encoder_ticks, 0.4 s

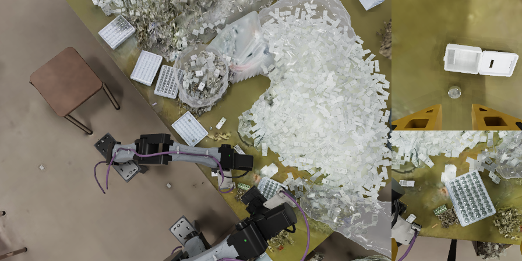R joints -13 76 99 -83 -7 -11, 276 -273 321, 51 1 -86, 1 -100 -1, 93. L joints -48 126 98 -61 0 75, 288 -85 34, 2 -2 -100, -84 55 -3, 19. Camera 136 -95 1357, 13 14 -98, 73 -69 0
1904,2916,3171,1109,1968,1921,93,1505,3486,3167,1358,2045,2906,19

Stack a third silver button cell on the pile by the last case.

1904,2916,3171,1109,1968,1921,93,1568,3326,3014,1385,2042,2832,18
